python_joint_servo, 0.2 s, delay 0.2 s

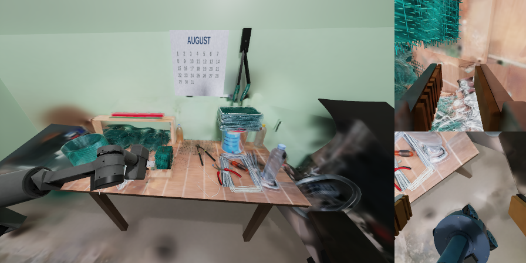R joints 83 16 -105 -61 -129 -100, 277 -493 423, 40 0 -92, -58 -78 -25, 68. L joints -15 56 -103 -60 82 17, 547 261 155, 56 4 -82, -82 -2 -57, 21. Base. Camera 139 0 604, 86 0 -51, 0 -100 0
right.servo_j([1.444, 0.278, -1.826, -1.063, -2.260, -1.743])
right.gripper.move(0.068)
left.servo_j([-0.269, 0.984, -1.794, -1.056, 1.430, 0.299])
left.gripper.move(0.021)
base.move(0.000, 0.000, 0.000)

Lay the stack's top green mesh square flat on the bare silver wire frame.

left.servo_j([0.115, 0.990, -1.975, -0.239, 1.431, 0.002])
left.gripper.move(0.022)
